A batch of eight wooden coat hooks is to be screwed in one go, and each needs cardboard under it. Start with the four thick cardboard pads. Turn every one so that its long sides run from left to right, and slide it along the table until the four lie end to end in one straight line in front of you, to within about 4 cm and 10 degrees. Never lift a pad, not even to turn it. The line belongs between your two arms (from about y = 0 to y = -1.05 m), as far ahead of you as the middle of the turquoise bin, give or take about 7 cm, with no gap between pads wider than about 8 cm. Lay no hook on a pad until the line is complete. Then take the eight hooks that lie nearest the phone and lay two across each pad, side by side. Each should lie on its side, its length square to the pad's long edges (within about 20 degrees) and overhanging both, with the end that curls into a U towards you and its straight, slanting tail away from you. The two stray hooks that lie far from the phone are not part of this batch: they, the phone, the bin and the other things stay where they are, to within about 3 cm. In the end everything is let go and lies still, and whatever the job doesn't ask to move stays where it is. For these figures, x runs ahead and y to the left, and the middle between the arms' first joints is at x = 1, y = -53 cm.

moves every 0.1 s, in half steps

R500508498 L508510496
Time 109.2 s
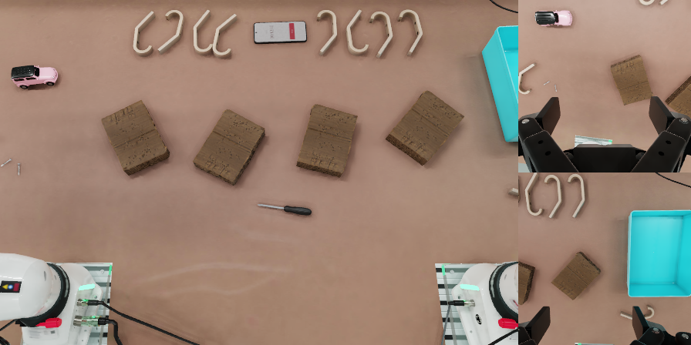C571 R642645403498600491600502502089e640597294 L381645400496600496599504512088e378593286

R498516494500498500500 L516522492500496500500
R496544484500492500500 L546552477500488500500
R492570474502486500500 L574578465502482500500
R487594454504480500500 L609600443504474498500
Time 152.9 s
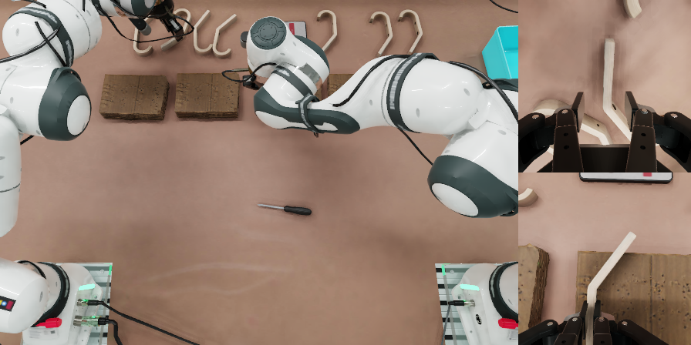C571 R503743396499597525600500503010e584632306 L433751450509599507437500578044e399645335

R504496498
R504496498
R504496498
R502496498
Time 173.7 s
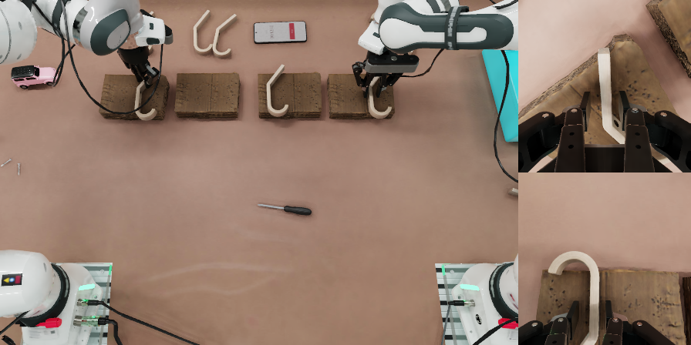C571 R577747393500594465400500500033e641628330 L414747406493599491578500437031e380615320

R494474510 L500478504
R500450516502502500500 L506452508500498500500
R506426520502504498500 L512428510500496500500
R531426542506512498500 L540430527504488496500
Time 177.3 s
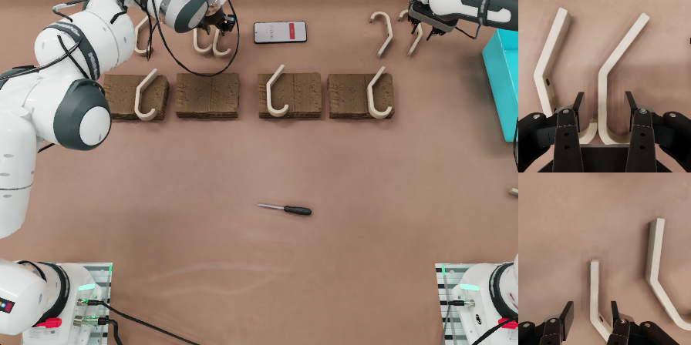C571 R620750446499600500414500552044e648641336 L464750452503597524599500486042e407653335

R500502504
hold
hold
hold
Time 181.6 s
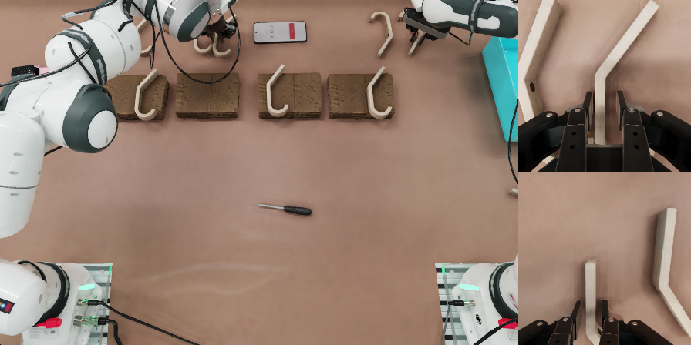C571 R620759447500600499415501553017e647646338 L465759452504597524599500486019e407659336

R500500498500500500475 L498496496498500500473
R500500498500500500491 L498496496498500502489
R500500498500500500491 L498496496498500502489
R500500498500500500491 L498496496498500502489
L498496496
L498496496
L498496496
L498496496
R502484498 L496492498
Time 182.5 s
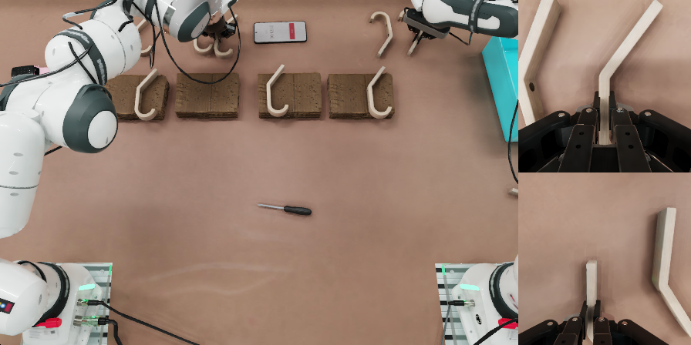C571 R620759447500600499415501553010e647646338 L465759452504597524599500486010e407659336

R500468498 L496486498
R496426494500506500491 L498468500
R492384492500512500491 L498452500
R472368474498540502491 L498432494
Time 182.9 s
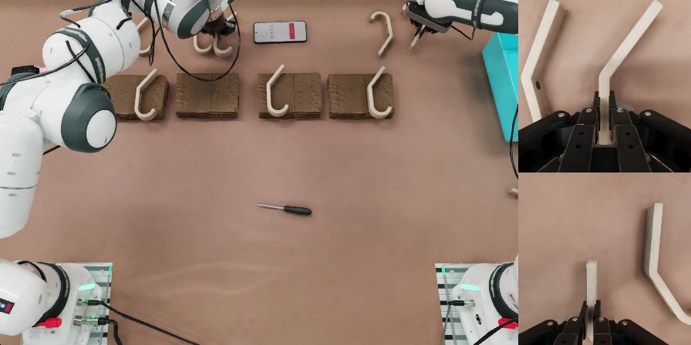C571 R620751449501600502418500557010e646643337 L465755452503597524599500486010e407656335

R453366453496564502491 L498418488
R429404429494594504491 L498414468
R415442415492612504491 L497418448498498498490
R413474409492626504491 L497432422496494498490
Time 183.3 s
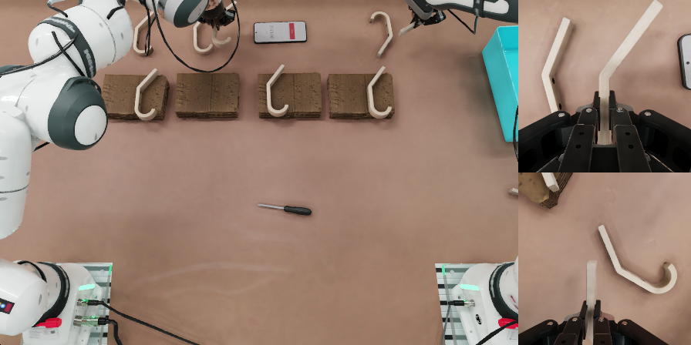C571 R609737443500600502454499589010e642632332 L465742450502597525599501486010e407647333

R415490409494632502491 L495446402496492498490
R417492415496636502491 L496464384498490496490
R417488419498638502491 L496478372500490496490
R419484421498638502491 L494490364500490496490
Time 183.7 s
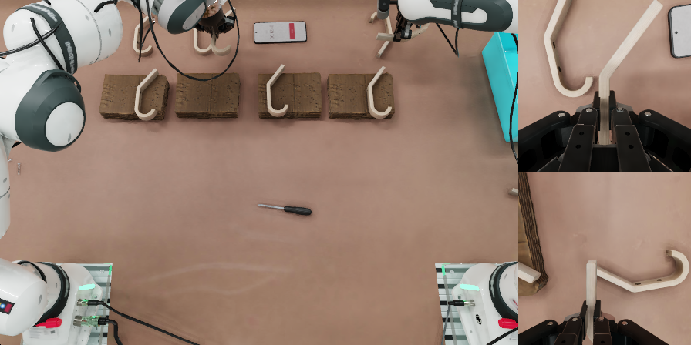C571 R595738433501600500523499597010e634626328 L466737437502597523599501489010e405631326

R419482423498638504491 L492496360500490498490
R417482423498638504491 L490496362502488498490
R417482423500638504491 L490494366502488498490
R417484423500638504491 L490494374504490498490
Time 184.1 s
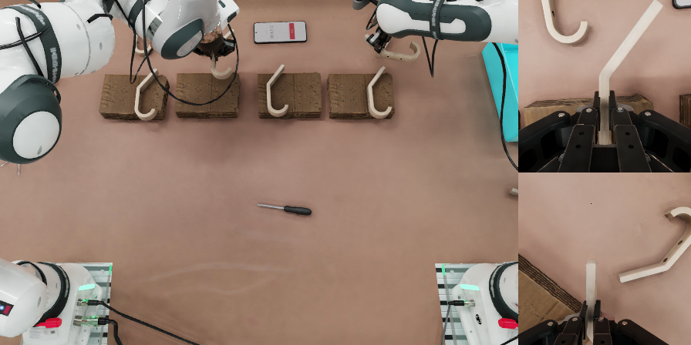C571 R583738424501600500577499564010e626622324 L466737420501598522600501494010e403620319

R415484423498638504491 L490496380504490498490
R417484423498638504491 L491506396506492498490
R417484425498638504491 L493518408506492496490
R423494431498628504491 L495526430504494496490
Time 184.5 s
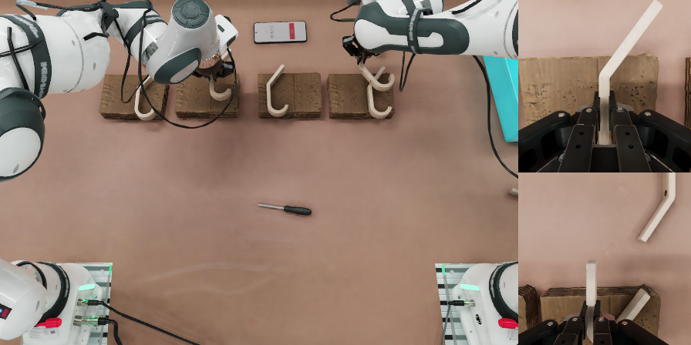C571 R567738414501600500599499488010e618619319 L465739402499597522600502497010e403612310

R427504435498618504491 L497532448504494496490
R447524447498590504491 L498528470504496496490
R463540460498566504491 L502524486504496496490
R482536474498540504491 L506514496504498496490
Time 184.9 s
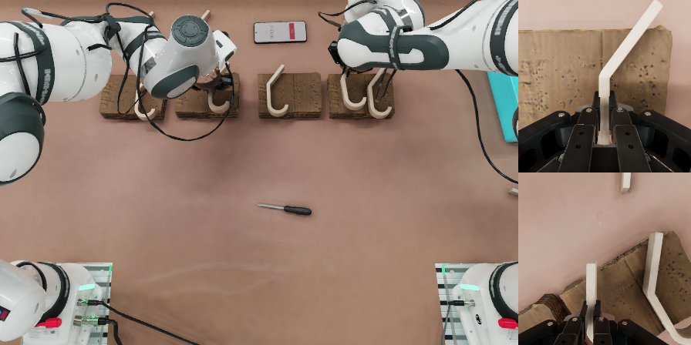C571 R559742406502600501584499445010e612618316 L463744397498598522600502499010e403611309

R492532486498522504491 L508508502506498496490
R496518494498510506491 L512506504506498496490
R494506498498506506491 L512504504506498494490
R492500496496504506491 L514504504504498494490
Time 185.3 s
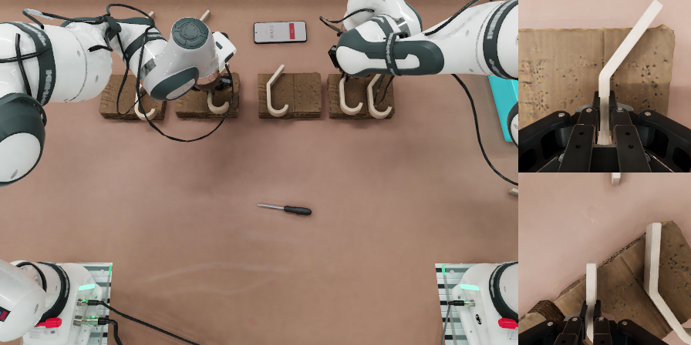C571 R559745406502600501580499440010e611619317 L463745397498597522600502499010e404611309

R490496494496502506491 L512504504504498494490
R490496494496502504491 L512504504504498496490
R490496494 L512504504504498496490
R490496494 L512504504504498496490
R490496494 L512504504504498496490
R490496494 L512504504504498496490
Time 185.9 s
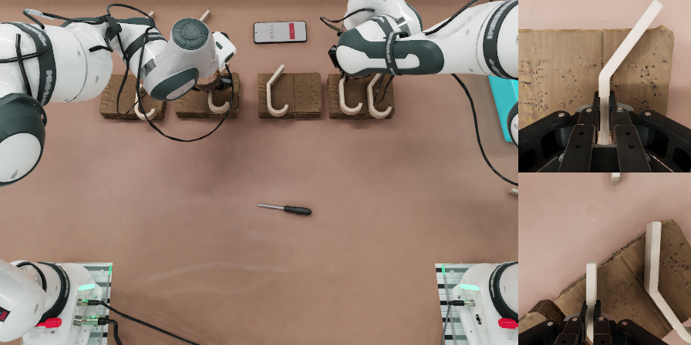C571 R559745406501600501580499440010e611619317 L463744397498597523600502500010e404611309

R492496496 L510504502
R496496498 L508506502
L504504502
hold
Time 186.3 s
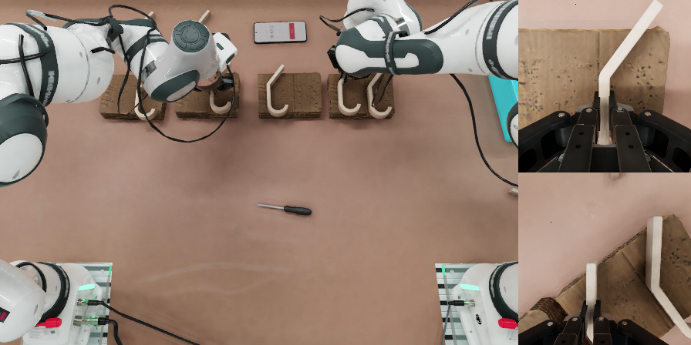C571 R558745405500600500579500439010e611619317 L464745397499597524600501500010e404611309

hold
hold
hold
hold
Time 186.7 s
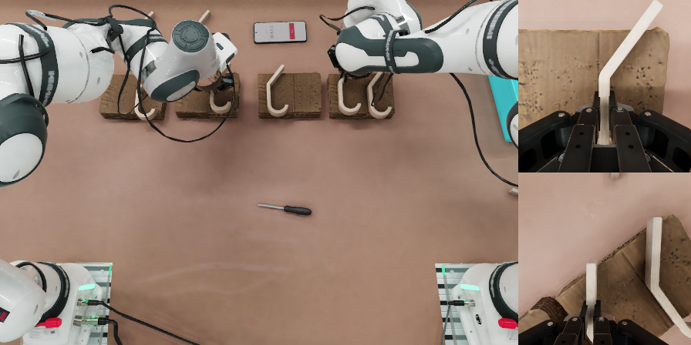C571 R558745405500600499579499439010e611619317 L464745397499597524600501500010e404611309

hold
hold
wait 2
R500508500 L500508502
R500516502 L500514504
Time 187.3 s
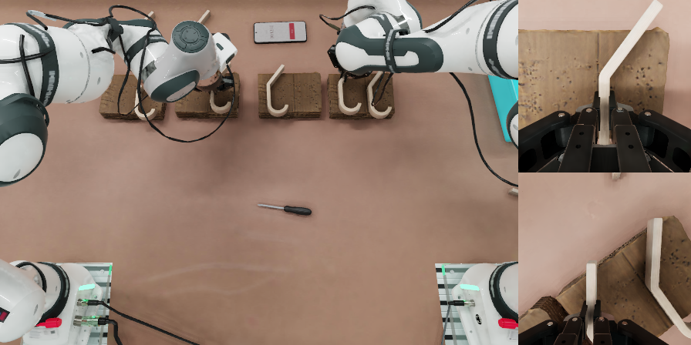C571 R558745405500600499580499440010e611619317 L464745397500597524600500500010e404612309

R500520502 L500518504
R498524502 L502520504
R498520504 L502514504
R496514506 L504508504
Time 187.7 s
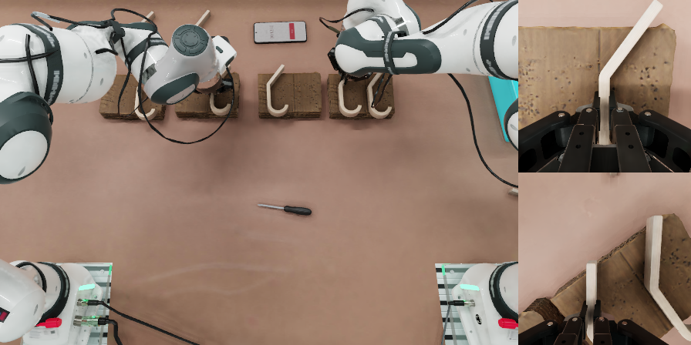C571 R559747404501600498580498440010e610620317 L464748397500597524600500500010e405613310

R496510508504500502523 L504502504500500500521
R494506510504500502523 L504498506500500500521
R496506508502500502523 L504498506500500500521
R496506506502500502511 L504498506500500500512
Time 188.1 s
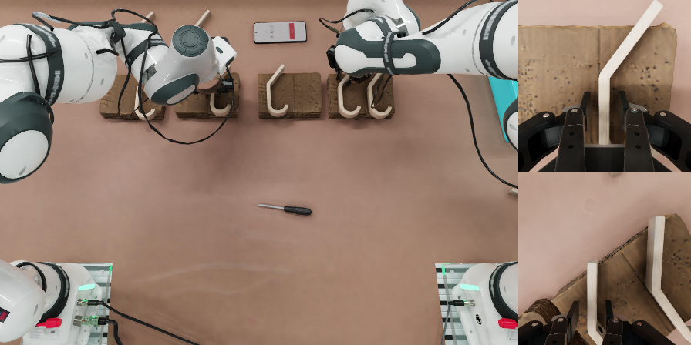C571 R558747405501600499580499440033e610620317 L464749397500597524600500500031e405613311

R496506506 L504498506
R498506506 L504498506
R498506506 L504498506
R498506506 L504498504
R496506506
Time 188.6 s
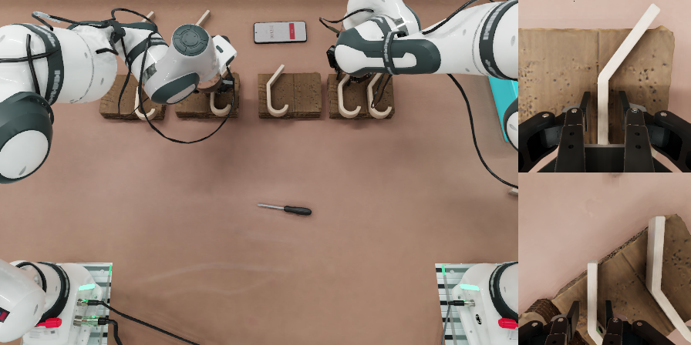C571 R558747405501600499580499440033e610620317 L464748397500597524600500500031e405613311

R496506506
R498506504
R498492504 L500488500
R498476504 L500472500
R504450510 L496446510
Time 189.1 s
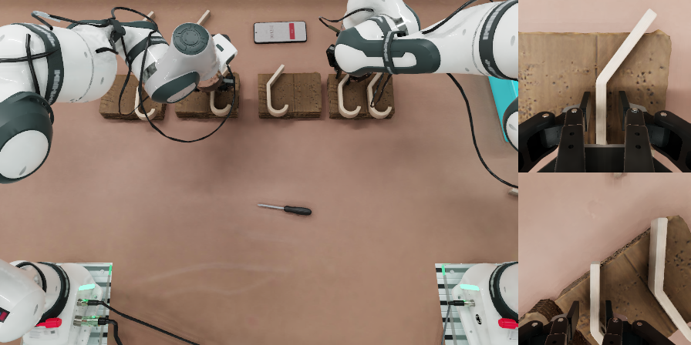C571 R558747406500600500580500440033e611620317 L465747399500597525600499500031e405613310

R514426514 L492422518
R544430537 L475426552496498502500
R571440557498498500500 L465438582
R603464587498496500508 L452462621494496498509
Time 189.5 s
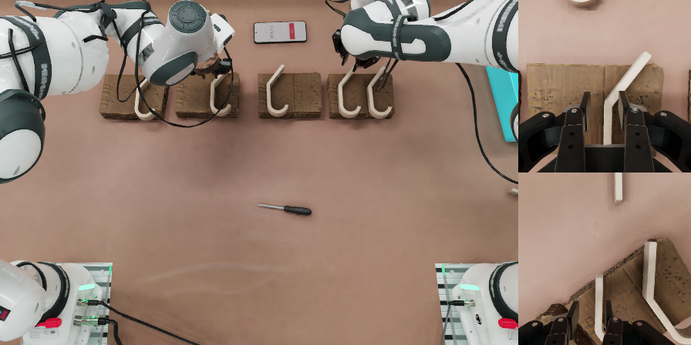C571 R563737413500600501580500440033e613619317 L462737408498596527600501502031e403612311

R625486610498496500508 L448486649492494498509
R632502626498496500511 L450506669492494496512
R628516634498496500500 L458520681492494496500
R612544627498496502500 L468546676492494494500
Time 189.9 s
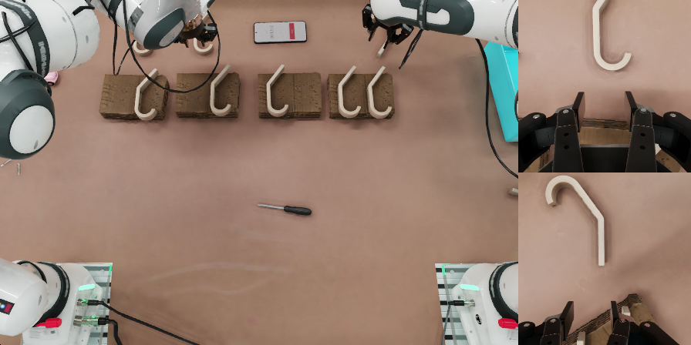C571 R584735430501600501582500443044e619625324 L451735433496596527600502506043e401621321

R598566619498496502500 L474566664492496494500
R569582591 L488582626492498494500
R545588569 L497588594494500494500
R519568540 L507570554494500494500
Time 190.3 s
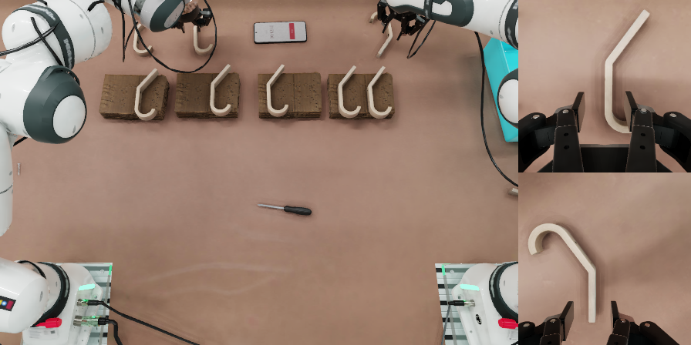C571 R596747443500600500583500444044e622638333 L446746451496596526600502509043e401640332

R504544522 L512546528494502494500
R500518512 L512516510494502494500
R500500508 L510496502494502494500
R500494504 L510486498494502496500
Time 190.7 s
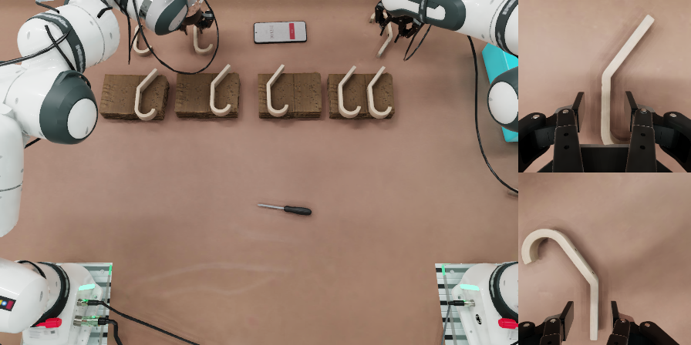C571 R596751445500600501583500444044e622643335 L447752454496596527600501509043e402647335

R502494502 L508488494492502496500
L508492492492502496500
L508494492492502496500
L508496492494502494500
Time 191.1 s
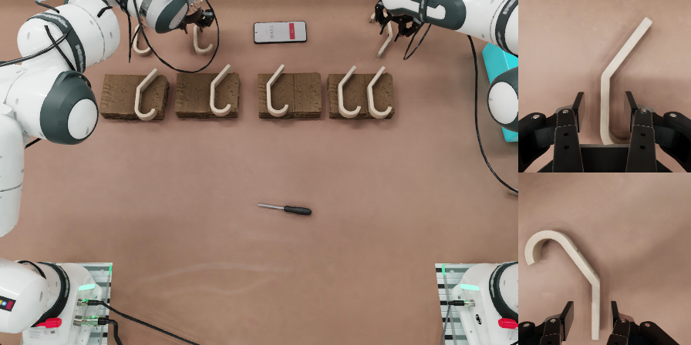C571 R596751445500600501583501444044e622643335 L447751454496596527600502509043e402647335

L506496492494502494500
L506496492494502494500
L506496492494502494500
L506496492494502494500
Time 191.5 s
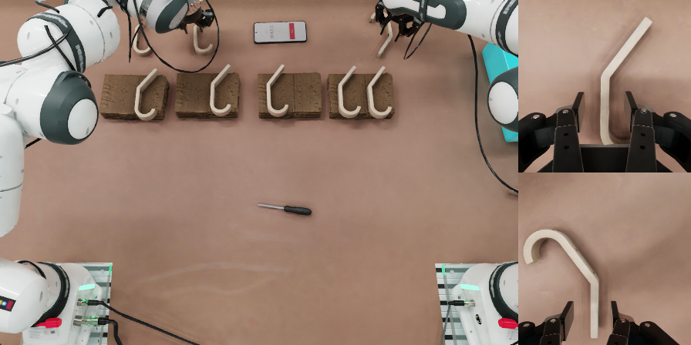C571 R596750445500600500583500444044e622643335 L447751454496596526600502509043e402647335

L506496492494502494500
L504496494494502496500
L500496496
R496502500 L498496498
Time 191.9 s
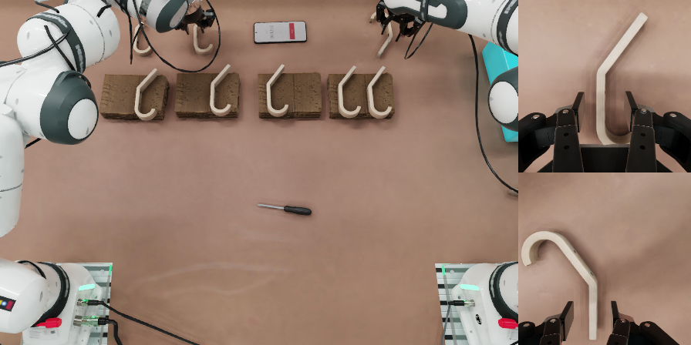C571 R597750445500600500583500444044e622643335 L448751453498597525600500509043e402647335

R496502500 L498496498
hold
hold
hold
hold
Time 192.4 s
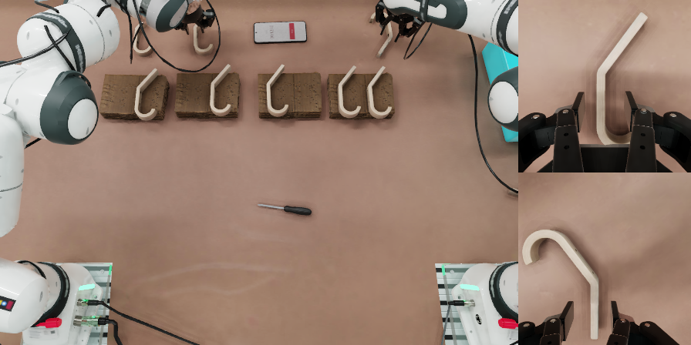C571 R596751445500600500583500444044e622643335 L448751453498597524600500509043e402647335

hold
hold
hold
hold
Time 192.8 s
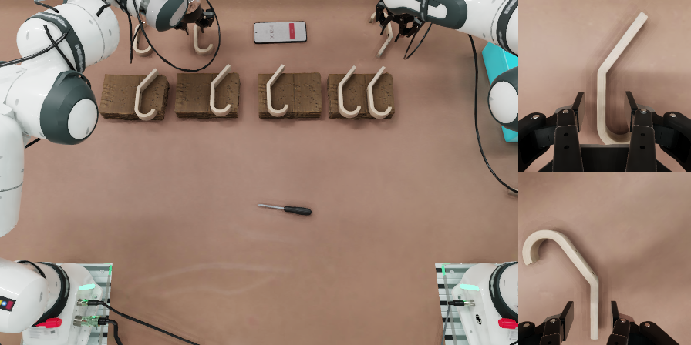C571 R596751445500600500583500444044e623643335 L448750453498597524600500509043e402647335

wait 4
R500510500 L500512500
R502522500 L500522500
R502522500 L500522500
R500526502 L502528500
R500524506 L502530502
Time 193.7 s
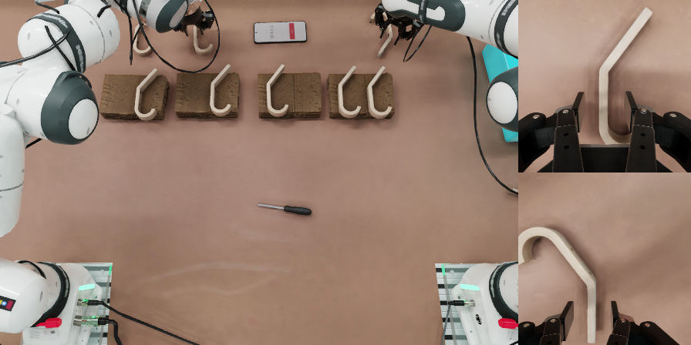C571 R596754444500600499583499444044e622645336 L447752453498597523600500509043e402648335

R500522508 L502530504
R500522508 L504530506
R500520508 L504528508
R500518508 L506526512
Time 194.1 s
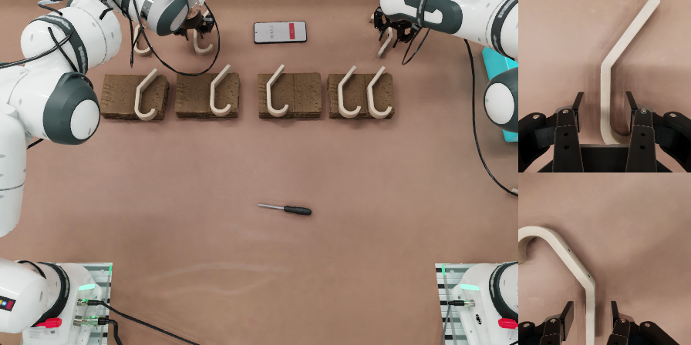C571 R596757444500600499583499444044e622646336 L447755451497598521600501509043e402649335

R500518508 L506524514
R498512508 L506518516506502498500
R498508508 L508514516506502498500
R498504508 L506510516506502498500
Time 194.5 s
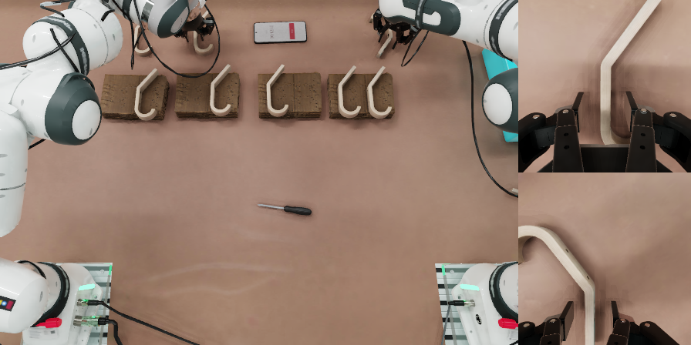C571 R596758444500600499583499444044e622647337 L447757451497598521600501508043e402650335

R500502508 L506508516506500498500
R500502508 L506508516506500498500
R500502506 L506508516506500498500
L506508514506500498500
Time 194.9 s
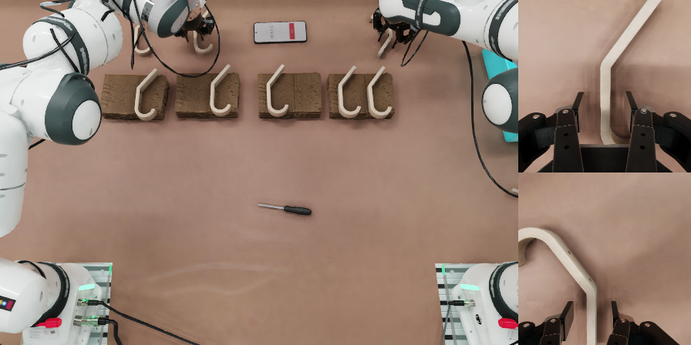C571 R596758444500600499583500444044e622647337 L447757452498598521600501508043e402650335

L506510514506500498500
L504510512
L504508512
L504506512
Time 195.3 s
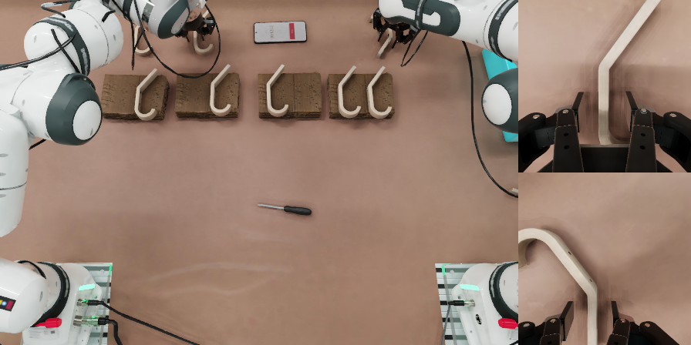C571 R596758445500600500583500444044e622647337 L448758452498598522600500508043e403650336

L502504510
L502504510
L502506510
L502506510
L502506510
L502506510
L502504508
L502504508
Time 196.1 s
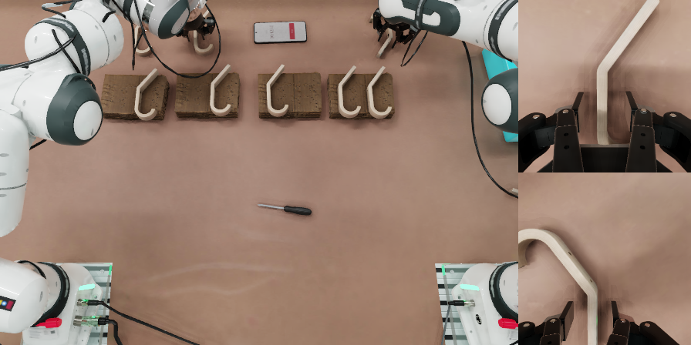C571 R596759445499600500583500444044e622647337 L448758453498597523600500508043e403651336

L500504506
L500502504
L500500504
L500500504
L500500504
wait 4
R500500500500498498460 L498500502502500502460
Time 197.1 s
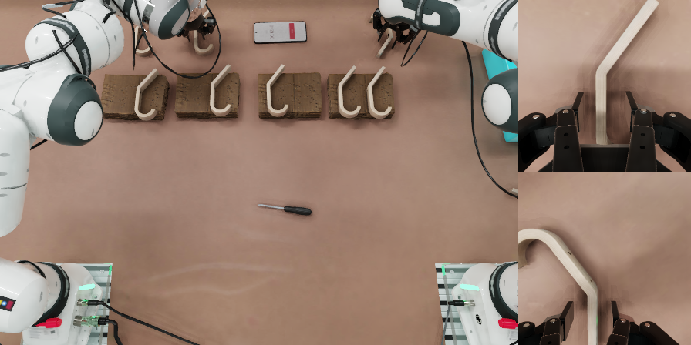C571 R596759445499600500583500444043e622647337 L448758453499597523600499508043e403651336

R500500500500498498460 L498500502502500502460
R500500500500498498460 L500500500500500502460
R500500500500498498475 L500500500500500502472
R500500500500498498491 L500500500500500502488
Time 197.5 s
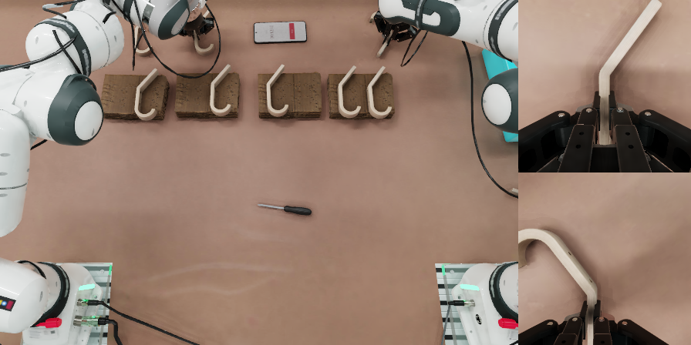C571 R596759445500600500583500444010e622648337 L448758453499597524600499508010e403652336

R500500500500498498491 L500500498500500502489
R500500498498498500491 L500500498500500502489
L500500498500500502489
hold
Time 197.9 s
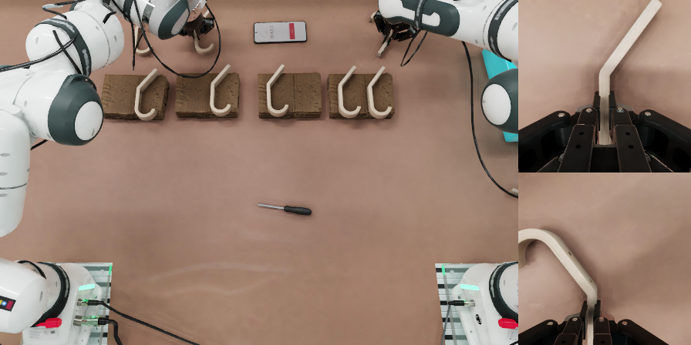C571 R596759445500600500583500444010e622648337 L448758453499597524600499508010e403652336

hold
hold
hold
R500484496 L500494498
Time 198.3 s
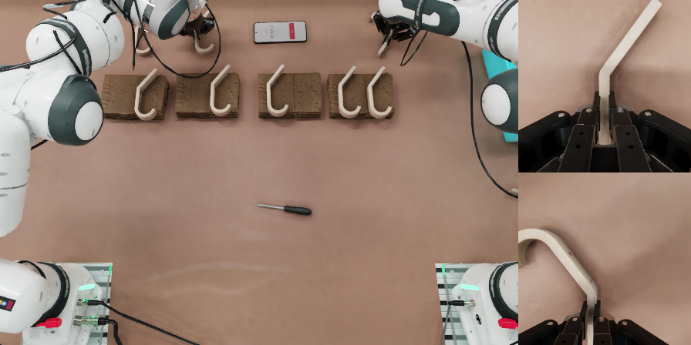C571 R596758445500600500583500444010e622648337 L448758453499597524600499508010e403652336

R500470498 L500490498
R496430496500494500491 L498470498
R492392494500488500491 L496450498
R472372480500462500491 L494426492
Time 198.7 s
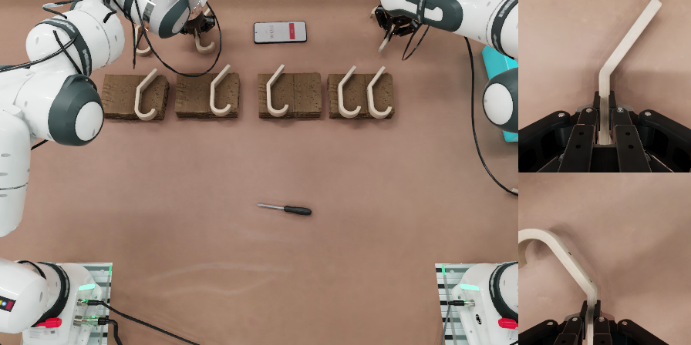C571 R596751446500600500585500447010e622645336 L449756455499597525600499508010e403651335

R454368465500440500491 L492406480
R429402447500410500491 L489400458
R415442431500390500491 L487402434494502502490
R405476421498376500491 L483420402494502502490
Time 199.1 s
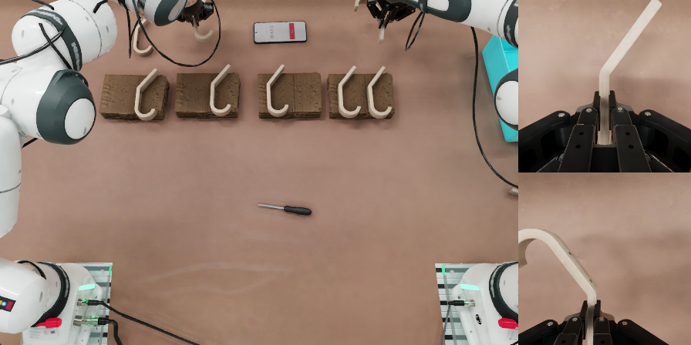C571 R585737442500600500599500489010e621637332 L449743455499596527600499507010e402643333

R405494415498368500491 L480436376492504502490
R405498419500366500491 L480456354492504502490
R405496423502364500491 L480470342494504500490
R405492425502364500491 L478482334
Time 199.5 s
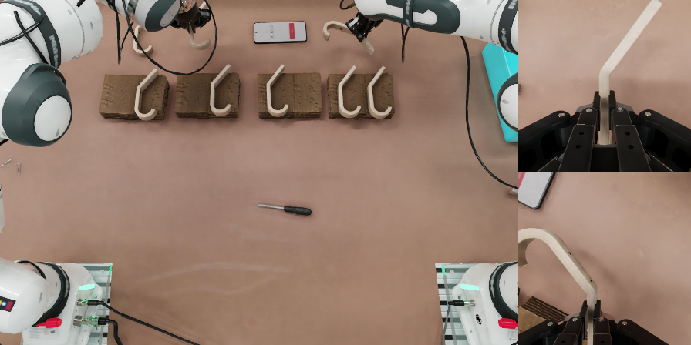C571 R571737433500600499588501548010e618634330 L448737443499597525600500505010e400629327

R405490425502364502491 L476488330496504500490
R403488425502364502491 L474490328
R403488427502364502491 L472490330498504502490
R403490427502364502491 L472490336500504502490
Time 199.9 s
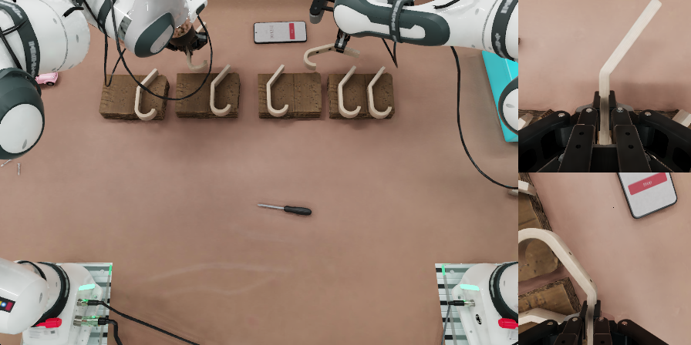C571 R554737423500600498527502596010e616633328 L447737422500597523600499503010e398615316

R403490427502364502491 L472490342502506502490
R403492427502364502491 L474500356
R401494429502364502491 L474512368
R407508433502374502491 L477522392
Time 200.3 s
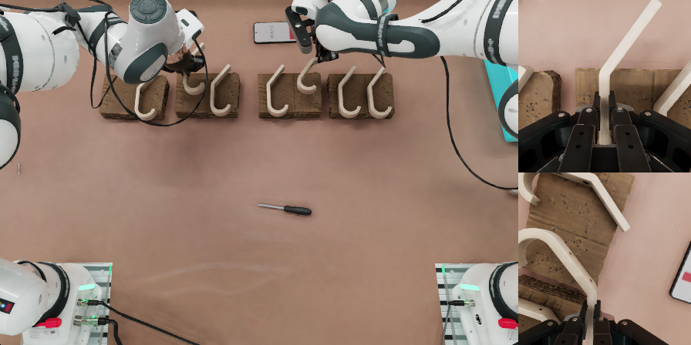C571 R539736414501600499459501591010e613632327 L446739406501597524600499501010e396608309

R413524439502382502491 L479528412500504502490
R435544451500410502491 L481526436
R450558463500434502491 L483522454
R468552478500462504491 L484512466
